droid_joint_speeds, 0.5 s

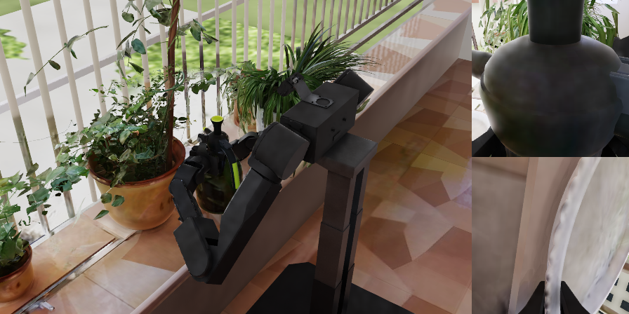R joints -28 25 46 -78 38 34 23, 526 -142 21, 72 19 -67, 65 17 74, 11. L joints 15 -35 -22 109 62 -50 -31, 321 66 290, 13 -99 -6, -99 -13 2, 64. Camera -594 1212 1268, 49 -67 -56, -81 -59 0

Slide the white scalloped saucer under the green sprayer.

[0.17, 0.13, -0.07, -0.42, -0.11, 0.13, 0.23, 1.00, 0.00, 0.00, 0.00, 0.00, 0.00, 0.00, 0.00, 0.77]
